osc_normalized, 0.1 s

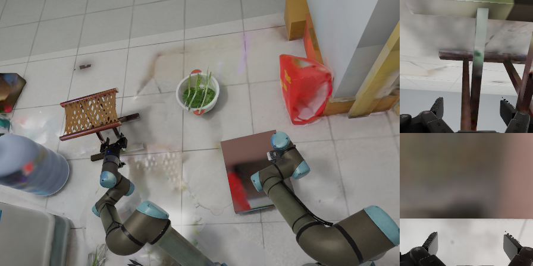R 530 -336 87, -2 -24 -97, 100 -8 0, 87. L 908 518 164, 93 -4 -37, 2 100 -4, 79. Camera 140 -46 1503, 43 7 -90, -23 -95 -19

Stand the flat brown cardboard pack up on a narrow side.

[0.004, 0.024, -0.033, 0.000, 0.000, 0.000, -1.00, -0.139, -0.020, -0.001, -0.079, 0.134, 0.120, -0.79]
